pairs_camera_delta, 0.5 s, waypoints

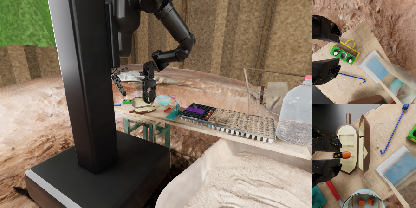R -52 -20 1193, -1 94 35, 91 -14 40, 16. L -265 -76 1391, 43 85 29, 35 15 -93, 41. Camera 447, 0 -95 -32

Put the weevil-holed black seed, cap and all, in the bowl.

R: position x=+108 y=-73 z=+101 rotation rx=+8.7 ry=-5.7 rz=+2.7 grip=-16 | L: position x=+17 y=-8 z=+17 rotation rx=-11.0 ry=-29.3 rz=+4.9 grip=+1
